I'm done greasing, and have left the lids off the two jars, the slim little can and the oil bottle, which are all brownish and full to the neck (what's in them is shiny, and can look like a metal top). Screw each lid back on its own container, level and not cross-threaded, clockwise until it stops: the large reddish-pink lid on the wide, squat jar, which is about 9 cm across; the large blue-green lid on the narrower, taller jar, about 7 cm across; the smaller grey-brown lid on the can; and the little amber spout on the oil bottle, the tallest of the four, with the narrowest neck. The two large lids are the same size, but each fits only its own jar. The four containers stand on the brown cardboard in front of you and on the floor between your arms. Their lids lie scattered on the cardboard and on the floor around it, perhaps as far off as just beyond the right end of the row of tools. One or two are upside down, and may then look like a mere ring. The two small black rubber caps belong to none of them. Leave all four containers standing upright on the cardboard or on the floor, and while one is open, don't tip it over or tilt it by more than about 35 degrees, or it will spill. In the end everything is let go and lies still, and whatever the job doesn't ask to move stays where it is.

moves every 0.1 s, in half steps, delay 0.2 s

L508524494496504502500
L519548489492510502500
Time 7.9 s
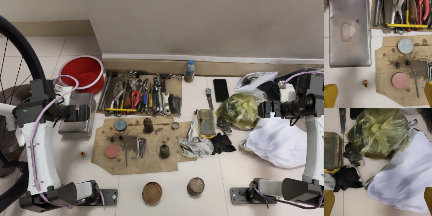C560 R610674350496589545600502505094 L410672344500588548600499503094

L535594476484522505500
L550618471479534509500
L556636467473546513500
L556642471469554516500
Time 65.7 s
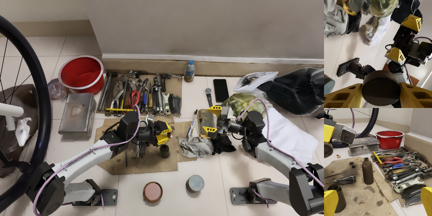C560 R547692350406508534534498594087 L508691331591539517527416546038

R506518494494498498500 L461622472434464613490
R500512492496496500500 L452616467446468615490
R500510494 L446606463456472618490
R500508494 L440598461466478610490
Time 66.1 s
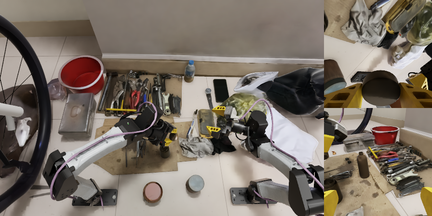C560 R550694351407510537537499593087 L511699331563577512547450573038

R500508494 L436588461474482603490
R500506496 L432574464481488585490
R500504498 L435556471486490569490
L441538479491494550490
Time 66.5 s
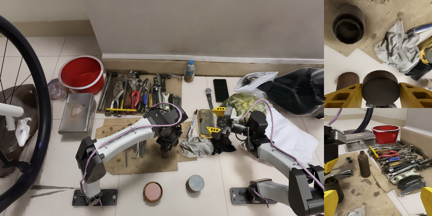C560 R550695350407510536536500593087 L512710327524597503556483581038

L449526483492494536490
L457522486495496526490
L465522486495496522490
L469522488495498520490
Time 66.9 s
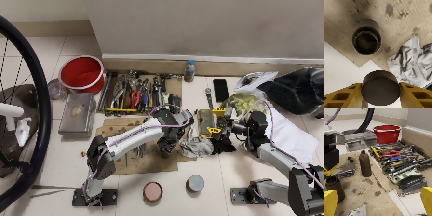C560 R550695350407510535535500594087 L509713326508600502556494582038

L469522486493498520490
L473520487493500518490
L481518489495500514490
L488512493496500508490
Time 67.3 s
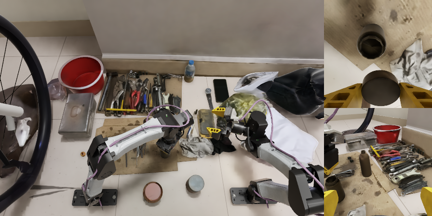C560 R550695350407510535535500594087 L507714325503600501556497583038

L494508496
L496504498
L498504500
hold
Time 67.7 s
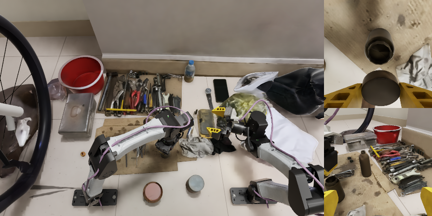C560 R550695350407510535535500594087 L505715324499600500556501583038

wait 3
L496500506500500498507
L487502509
L481510517
L479514525
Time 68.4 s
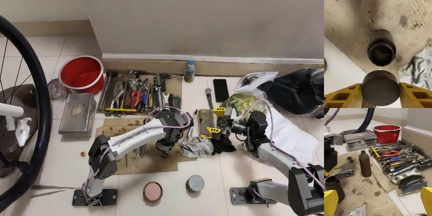C560 R550695350407510535535500594087 L504716324498600499556502583038

L487518525504500492500
L499520520507502490500
L509514515509504486500
L510516509507504490500
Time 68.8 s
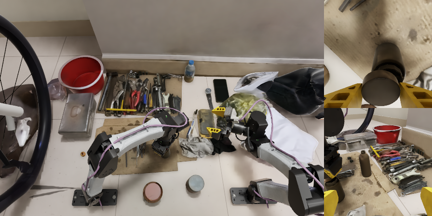C560 R550695350407510535535500594087 L500722325494600496554507584039

L508510508504504492500
L510510509504504492500
L508514508504504492500
L510518509504504494500
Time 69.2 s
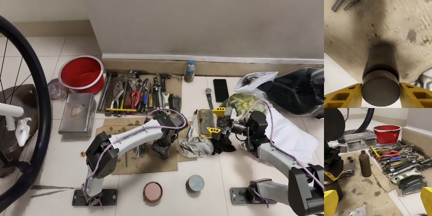C560 R550695350407510535535500594087 L500725326496600497554505584039

L510518509502504494500
L508516508
L508516508
L508516508
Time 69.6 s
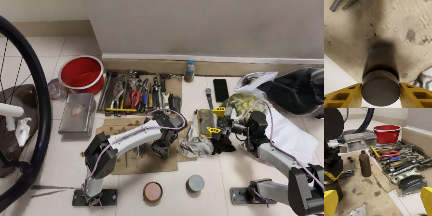C560 R550695350407510535535500594087 L500725326497600498555503584039

L508516508
L508516508
L508516508
L508516508
L508516508
L508516508
L508516508
L508516508
L508516508
L508502508
L508488508
L508486508502522496500
L508482508502542496500
L510484509502586496500
L509484511502624496500
L510490509502614496500
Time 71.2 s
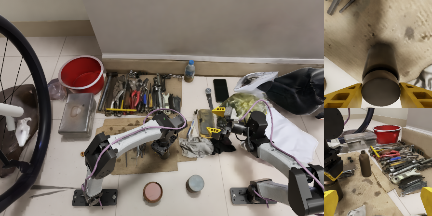C560 R550695350407510535535500594087 L500725326497600498564503577039

L508496508502592496500
L508500508502556496500
L508506508502534496500
L508514508502518496500
